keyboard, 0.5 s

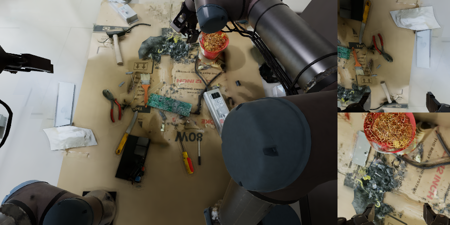R 72 537 599, -10 96 25, 28 27 -92, 79. L -354 359 277, -2 89 46, -100 -2 0, 88. Camera 779, 0 92 39, 100 0 0

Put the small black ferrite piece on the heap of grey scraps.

R> d120 f78 s9 k5 q1 l4 x1
